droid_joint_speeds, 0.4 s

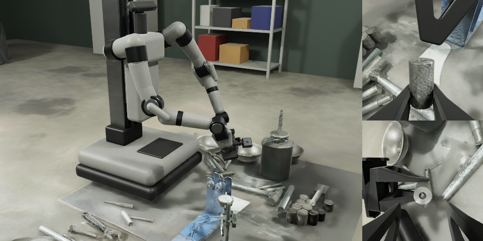R joints -12 0 -23 -73 13 63 -42, 478 82 223, -6 76 -65, 46 -55 -69, 53. L joints -25 37 -71 -56 27 -31 -11, 465 133 178, 52 -67 -53, -84 -52 -15, 25. Torso joints 129. Base. Camera 1064 -1358 947, -48 80 -34, 86 52 0

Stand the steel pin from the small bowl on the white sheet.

[-0.01, -0.14, 0.00, 0.23, -0.09, -0.13, 0.00, 0.40, 0.00, 0.00, 0.00, 0.00, 0.00, 0.00, 0.00, 1.00, 0.000, 0.000, 0.000, 0.000]
